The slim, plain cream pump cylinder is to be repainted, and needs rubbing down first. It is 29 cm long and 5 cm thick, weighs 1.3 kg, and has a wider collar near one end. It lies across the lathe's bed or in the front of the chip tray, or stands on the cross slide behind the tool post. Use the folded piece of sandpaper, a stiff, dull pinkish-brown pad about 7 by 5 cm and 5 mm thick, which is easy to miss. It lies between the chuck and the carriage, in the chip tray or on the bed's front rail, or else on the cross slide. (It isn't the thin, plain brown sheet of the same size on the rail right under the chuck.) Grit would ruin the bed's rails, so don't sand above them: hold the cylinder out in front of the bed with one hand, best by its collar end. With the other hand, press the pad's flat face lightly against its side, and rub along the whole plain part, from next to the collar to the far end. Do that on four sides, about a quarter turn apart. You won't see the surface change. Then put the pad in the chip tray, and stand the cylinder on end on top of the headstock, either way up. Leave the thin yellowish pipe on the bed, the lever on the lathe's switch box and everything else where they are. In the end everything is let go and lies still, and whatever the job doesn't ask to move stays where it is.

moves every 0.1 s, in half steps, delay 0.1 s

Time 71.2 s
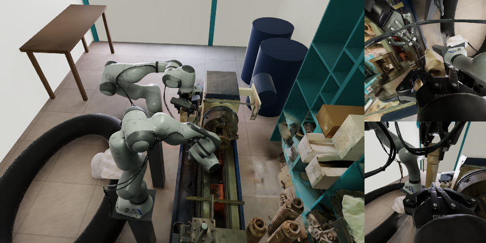C545 R506768496460519590591500540000e451670412 L499749514494600503409493540062e388696539

R501542490482490492500
R501558481474488489500
R502546487479490491500
R501542490482490492500
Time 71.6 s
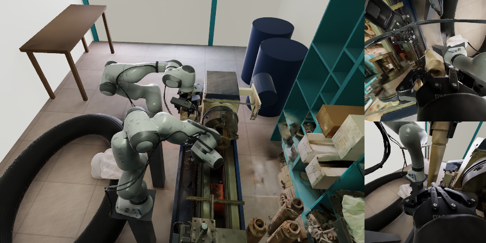C545 R506779493455537582588500548000e453671412 L500749514494600503409493540062e388696539

R501560477474488489500
R501546486479490491500
R500542491482490492500
R502556478474488489500
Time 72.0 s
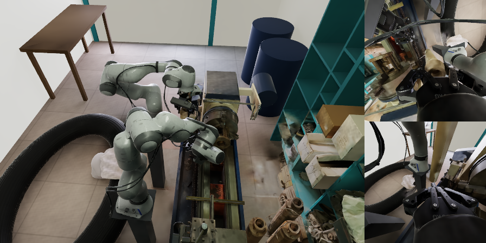C545 R507788490453551572584502554000e456672413 L500749514494600503409493540062e388696539

R501548486479490491500
R501546493479490491500
R504556478474488489500
R501546486479490491500
